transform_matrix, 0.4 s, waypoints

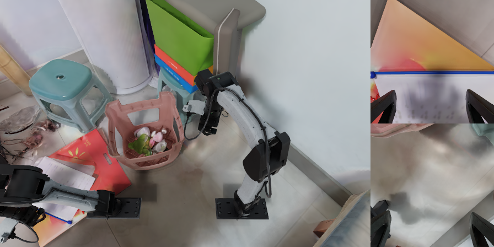R 284 -118 335, 6 2 -100, 96 -26 6, 90. L -22 599 93, 0 0 -100, 32 95 -1, 79. Camera -146 -14 1014, 53 -1 -85, 0 -100 2
right matrix: 0.261 0.963 0.065 0.284 0.965 -0.263 0.019 -0.118 0.036 0.057 -0.998 0.335; gripper: 0.090
left matrix: -0.948 0.319 -0.005 -0.022 0.319 0.948 -0.004 0.599 0.004 -0.005 -1.000 0.093; gripper: 0.079

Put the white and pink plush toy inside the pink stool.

done
